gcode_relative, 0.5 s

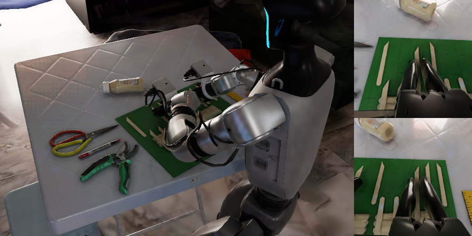R 343 -154 27, 72 -16 -68, -23 -97 -2, 8. L 371 -20 24, 72 -14 -68, -21 -98 -2, 8. Camera -216 632 746, 48 -60 -65, -78 -62 0

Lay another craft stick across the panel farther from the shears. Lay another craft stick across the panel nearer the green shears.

T1 G91 G1 X-57.7 Y17.2 Z-6.8 A0.1 B0.2 C1.6 S0.0
T2 G91 G1 X-63.6 Y18.5 Z-7.1 A-0.1 B0.0 C0.1 S0.0
